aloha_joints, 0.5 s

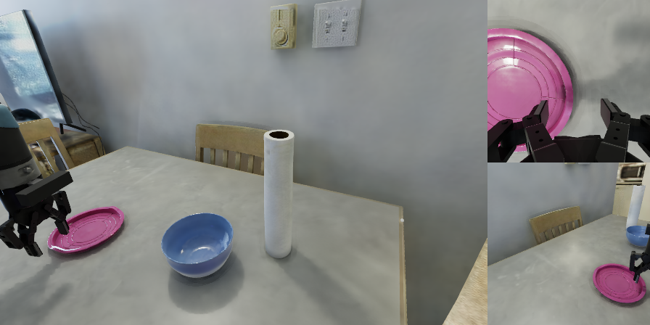R joints -180 -77 131 -144 -90 72, 424 129 57, 0 -1 -100, -95 -31 1, 59. Camera 295 -477 425, 77 47 -43, 49 -87 -6
[-3.150, -1.349, 2.291, -2.507, -1.574, 1.250, 0.70]

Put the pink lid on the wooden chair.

[-3.160, -1.269, 2.296, -2.593, -1.569, 1.241, 0.27]
